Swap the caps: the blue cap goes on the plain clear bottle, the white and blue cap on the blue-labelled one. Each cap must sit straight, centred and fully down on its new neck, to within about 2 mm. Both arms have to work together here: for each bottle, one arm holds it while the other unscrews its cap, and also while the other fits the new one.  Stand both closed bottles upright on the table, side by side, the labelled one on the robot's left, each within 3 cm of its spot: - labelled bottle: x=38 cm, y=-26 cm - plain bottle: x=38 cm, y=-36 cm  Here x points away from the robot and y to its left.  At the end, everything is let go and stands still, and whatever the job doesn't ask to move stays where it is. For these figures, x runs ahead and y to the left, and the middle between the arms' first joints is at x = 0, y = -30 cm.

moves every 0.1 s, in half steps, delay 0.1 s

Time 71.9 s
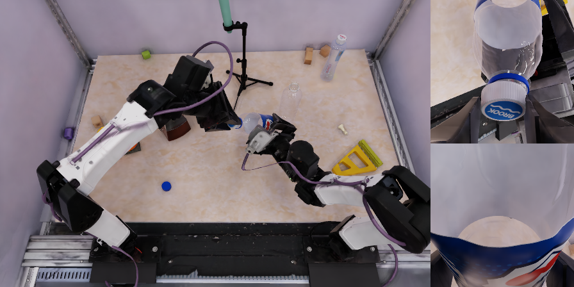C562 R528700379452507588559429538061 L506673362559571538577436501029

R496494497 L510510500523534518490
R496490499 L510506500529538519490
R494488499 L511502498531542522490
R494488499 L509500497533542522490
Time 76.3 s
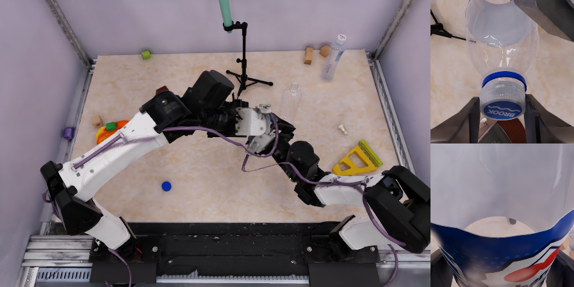C562 R527699378450505586559429538061 L506672361558572537495549413030

R506504501 L503498496498500498520
R508500503 L501494508501494496500
R509498504 L497490516505490497500
R508498503 L497490516505492497500
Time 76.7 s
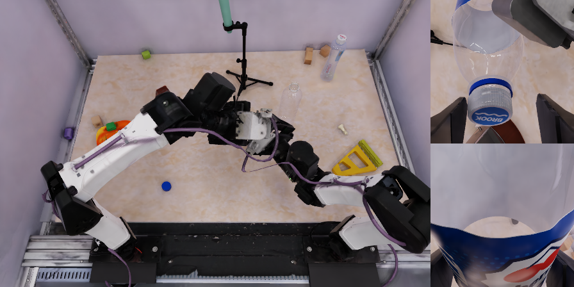C562 R527699378449506586559429539061 L506673358559574533492546412049

R508498503 L497490516505492497500
R504498501 L482472507505492497500
R506498501 L469454494505492497500
R504500501 L452444483502490498500
R504500501 L436436474500488500500
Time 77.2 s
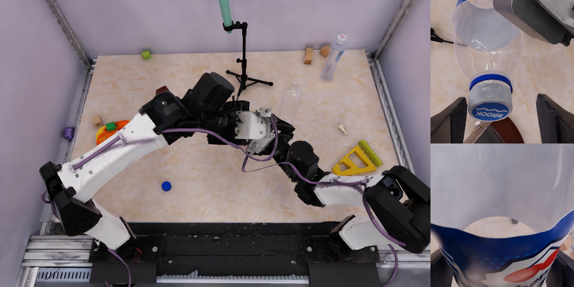C562 R527699378449506586559429539061 L505672358559573534493546412049

R484510507492500509490 L429460477491476504500
R465518514487496518490 L424492480482466509500
R439528522479492529490 L425524486475458514500
R418540524471490537490 L424542490471452515500
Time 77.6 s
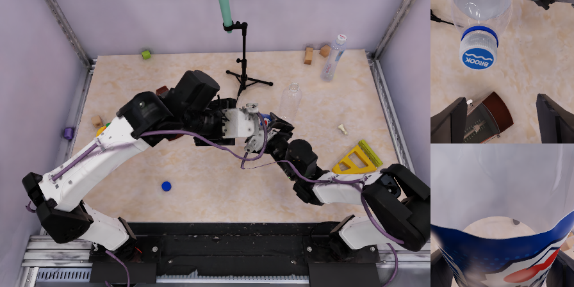C562 R525700380450506587561432540061 L497667354556574536500543410049

R428530514476488532490 L440534493479462513500
R423524512477486538490 L438538493477460512500
R419522512476486542490 L437542489477460514500
R425520509481486537490 L445534492479466513500
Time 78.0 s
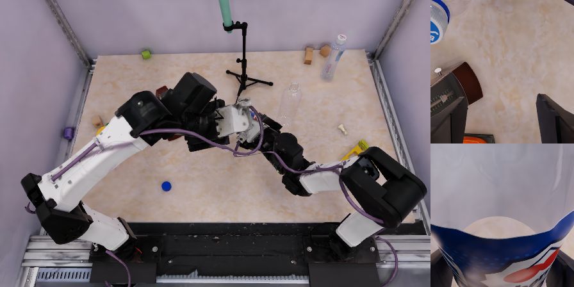C562 R516705385448510585570448549061 L490672352546581536517532407049

R417528507477482538490 L441538489479464515500
R413528507474482540490 L437540489477460514500
R423518509479484537490 L445538490479466515500
R415524507477482538490 L439542487477464514500
